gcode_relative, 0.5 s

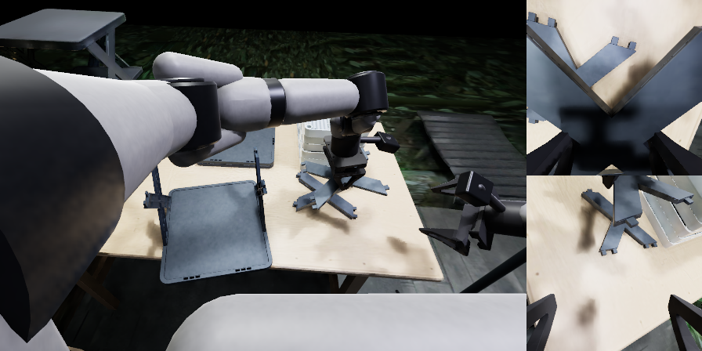R 368 -281 165, 58 54 -61, 81 -46 36, 90. L 485 -130 136, 1 -14 -99, -100 -8 0, 55. Base. Camera 61 61 581, 69 -1 -72, 0 -100 1

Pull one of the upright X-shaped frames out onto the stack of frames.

T1 G91 G1 X0.0 Y0.0 Z0.0 A0.0 B0.0 C0.0 S89.6
T2 G91 G1 X0.0 Y0.0 Z0.0 A0.0 B0.0 C0.0 S44.6
M100 (base) 11.4 14.7 -2.9
